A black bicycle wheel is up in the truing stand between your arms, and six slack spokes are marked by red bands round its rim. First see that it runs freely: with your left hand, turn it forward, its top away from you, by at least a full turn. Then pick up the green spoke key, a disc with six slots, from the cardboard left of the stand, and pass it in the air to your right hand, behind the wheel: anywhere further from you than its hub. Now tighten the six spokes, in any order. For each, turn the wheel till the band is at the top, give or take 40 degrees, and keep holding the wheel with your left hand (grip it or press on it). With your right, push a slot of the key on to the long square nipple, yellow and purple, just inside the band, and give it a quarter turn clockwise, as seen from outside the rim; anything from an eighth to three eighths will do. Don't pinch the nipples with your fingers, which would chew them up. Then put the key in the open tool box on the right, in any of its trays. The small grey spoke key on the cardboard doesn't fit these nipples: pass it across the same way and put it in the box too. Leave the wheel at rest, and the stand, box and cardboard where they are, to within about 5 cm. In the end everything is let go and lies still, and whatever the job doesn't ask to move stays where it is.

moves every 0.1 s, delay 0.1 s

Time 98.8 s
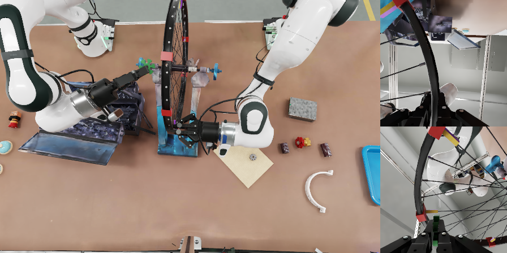C570 R463650352587479545493585553009e373611424 L474697320401503510490505401012e592635404

R500488495500492492491 L502500499
R496480498500497494491 L502501499
R494476500500499495491 L502501499
R493478501501499495491 L502501499
R494483501502499496491 L502501499
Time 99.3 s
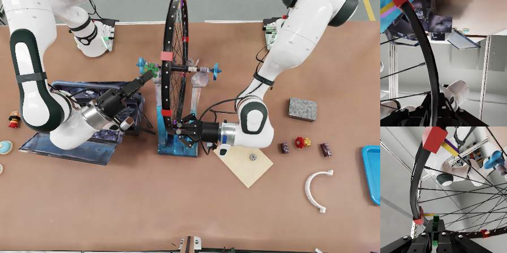C570 R465651350580475554493586551009e378620413 L474697320401503510490505401012e592635404

R497489501502500498491 L502501499
R499495501 L502501499
R501499501 L502501499
R501500502 L502501499
R501501501 L502501499
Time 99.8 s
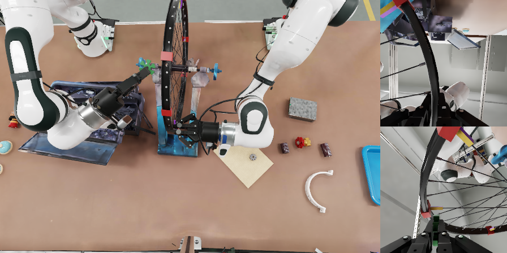C570 R464647350579472554495585552009e377619413 L474697320401503510490505401012e592635404

L502501499
L502501499
L502501499
L502501499
L502501499
L502501499
L502501499
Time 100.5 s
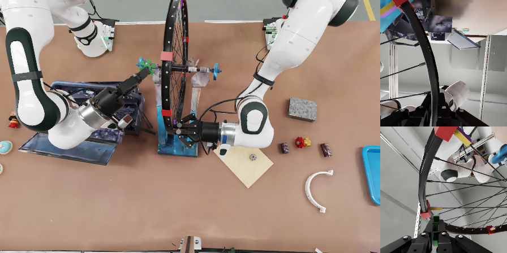C570 R464648350579471554495585553009e377619413 L474697320401503510490505401012e592635404

L502501499
L502501499
L502501499
R501502500 L502501499
L502501499
L502501499
L502501499
L502501499
L502501499
R508501500499503502491 L502501499
R514501500499507504491 L502501499
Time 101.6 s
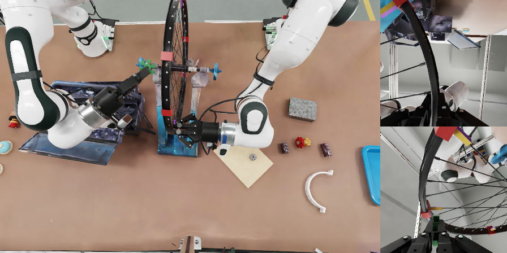C570 R464648350580472553495585553009e376618414 L474697320401503510490505401012e592635404

R518501500499509506491 L502501499
R519499502498510506491 L502501499
R516495507499507504491 L502501499
R514493511499505502491 L502501499
R508494509 L502501499
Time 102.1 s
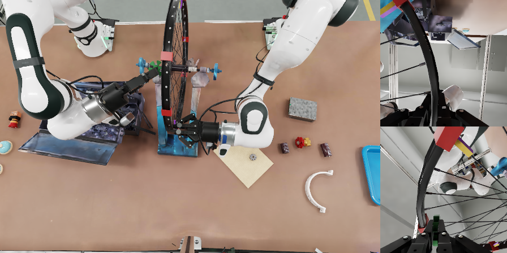C570 R471648350586479546494585552009e376614420 L474697320401503510490505401012e592635404

R504497505 L502501499
L502501499
L502501499
R500501498 L502501499
L502501499
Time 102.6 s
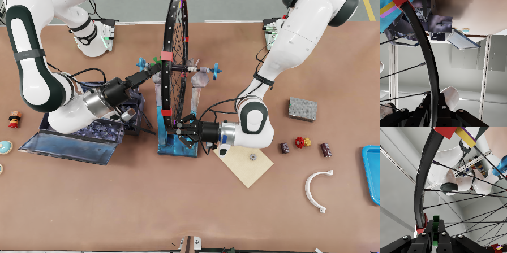C570 R473647352587479544494585552009e376612423 L474697320401503510490505401012e592635404

L502501499
L502501499
R504498501 L502501499
R508497504 L502501499
R513495507 L502501499
R517494511 L502501499
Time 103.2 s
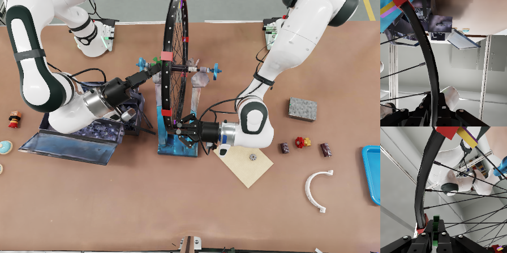C570 R473647352587478544495585552009e376612423 L474697320401503510490505401012e592635404

R514494510 L502501499
R509495507 L502501499
R506497505 L502501499
R503498503 L502501499
R502499502 L502501499
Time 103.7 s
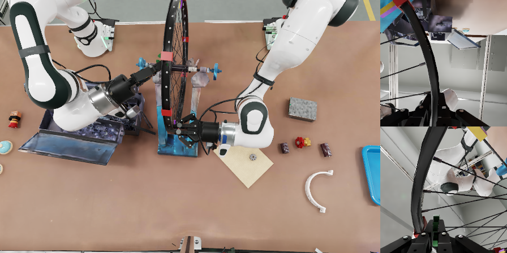C570 R476645354587479545495586551009e377612424 L474697320401503510490505401012e592635404

R502499502 L502501499
R502499502 L502501499
R502499502 L502501499
R502499502 L502501499
R502499501 L502502499
L502502499
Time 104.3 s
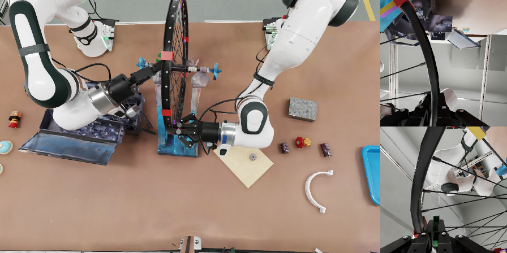C570 R477645355587479544495586551009e376611425 L474697320401502510490505401012e592635404

L502502499
L502503499
R501497502500505503491 L502503499
R501495503500511507491 L502503499
R500493504500516510491 L502503499
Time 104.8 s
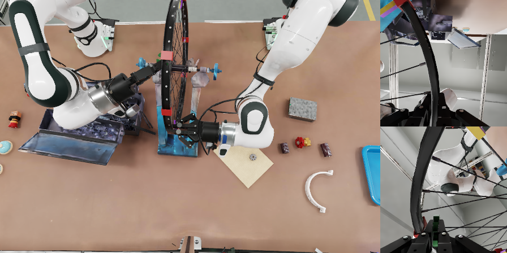C570 R477645355588479543495585552009e375610427 L474696320401502510490505401012e592635403

R499492506499520512491 L502503499
R498490508499520513491 L502503499
R497489510499520513491 L502503499
R498488511500519512491 L502503499
R499488512500518511491 L502503499
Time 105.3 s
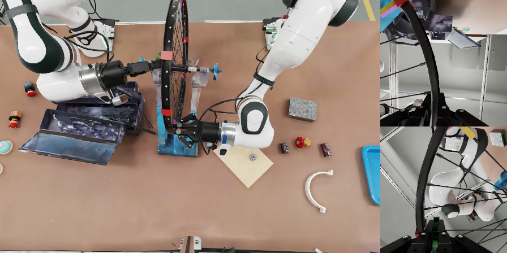C570 R476645354598495519495586551009e367602444 L474696320401502510490505401012e592635403

R500488513499518510491 L502503499
R501488513499517510491 L502504499
R502487513499517509491 L502504499
R503487513499516509491 L502504499
R504487513499516508491 L502504499
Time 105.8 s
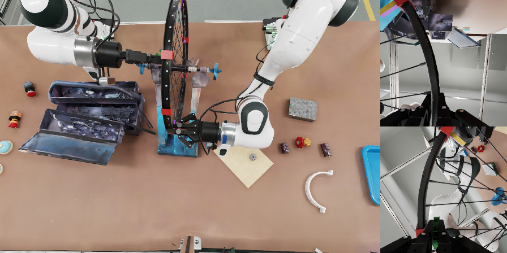C570 R475644356599513491494585552009e358599462 L474696320401502510490504401012e592635403

R505488512499516508491 L502505499
R506488512499515508491 L502505499
R507488511499515509491 L502505499
R508488511499515509491 L502505499
R509489510499515509491 L502506499
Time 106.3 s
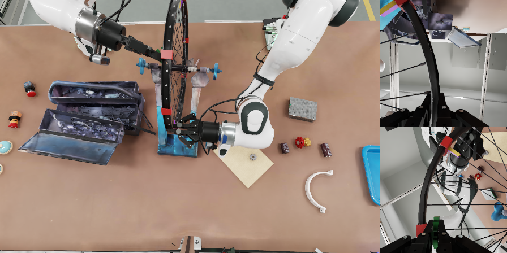C570 R474643357590527465495585552009e354600473 L474696320401502510490504401012e592635403

R510489509499514509491 L502506499
R511488507498513509491 L502507499
R511488503499508506491 L502507499
R511489499499502502491 L502507499
R511490496 L502509499
